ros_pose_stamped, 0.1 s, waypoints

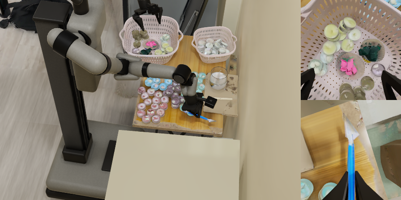R 533 -96 59, 36 -10 -93, -26 -97 0, 8. L 247 325 157, 34 -37 -86, -75 -67 -1, 89. Base. Camera 561 -1401 1782, -11 61 -78, 98 18 0
right_pose: {position: {x: 0.5333, y: -0.0960, z: 0.0588}, orientation: {x: 0.973, y: -0.127, z: 0.190, w: 0.025}}
right_gripper: {position: 0.0085}
left_pose: {position: {x: 0.2473, y: 0.3252, z: 0.1568}, orientation: {x: 0.880, y: -0.396, z: 0.241, w: 0.101}}
left_gripper: {position: 0.0891}
base: {forward: 0.0000, left: 0.0000, turn_left: 0.000}

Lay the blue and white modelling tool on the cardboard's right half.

right_pose: {position: {x: 0.5568, y: -0.0649, z: 0.0591}, orientation: {x: 0.981, y: 0.004, z: 0.192, w: -0.003}}
right_gripper: {position: 0.0036}
left_pose: {position: {x: 0.2473, y: 0.3251, z: 0.1576}, orientation: {x: 0.881, y: -0.395, z: 0.237, w: 0.104}}
left_gripper: {position: 0.0900}
base: {forward: 0.0000, left: 0.0000, turn_left: -0.001}
